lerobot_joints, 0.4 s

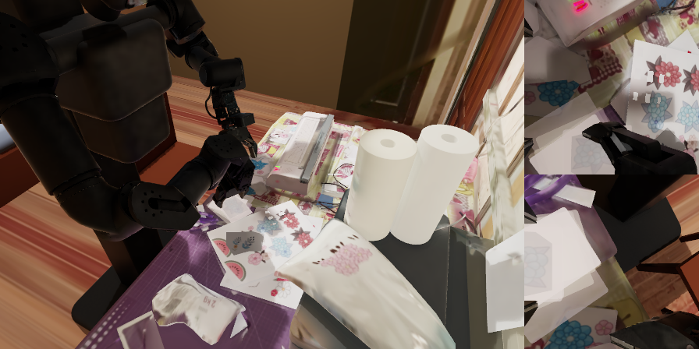R joints -47 -14 98 -101 19 29 68, 195 98 46, -28 16 -95, 51 86 -1, 70. L joints 53 40 5 -153 35 66 9, 174 223 95, 40 -22 -89, -49 -87 0, 86. Camera 597 -502 754, -33 69 -65, 90 43 -1
{"right_j1.pos": -47.0, "right_j2.pos": -13.7, "right_j3.pos": 98.5, "right_j4.pos": -101.2, "right_j5.pos": 19.0, "right_j6.pos": 29.0, "right_j7.pos": 68.3, "right_grip.pos": 66, "left_j1.pos": 52.7, "left_j2.pos": 40.3, "left_j3.pos": 5.1, "left_j4.pos": -152.7, "left_j5.pos": 34.7, "left_j6.pos": 65.8, "left_j7.pos": 8.6, "left_grip.pos": 81}

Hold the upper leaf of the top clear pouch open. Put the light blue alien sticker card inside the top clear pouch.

{"right_j1.pos": -47.5, "right_j2.pos": -11.4, "right_j3.pos": 102.1, "right_j4.pos": -102.4, "right_j5.pos": 23.6, "right_j6.pos": 35.3, "right_j7.pos": 69.1, "right_grip.pos": 64, "left_j1.pos": 52.7, "left_j2.pos": 40.4, "left_j3.pos": 5.1, "left_j4.pos": -152.7, "left_j5.pos": 34.9, "left_j6.pos": 65.8, "left_j7.pos": 8.7, "left_grip.pos": 82}
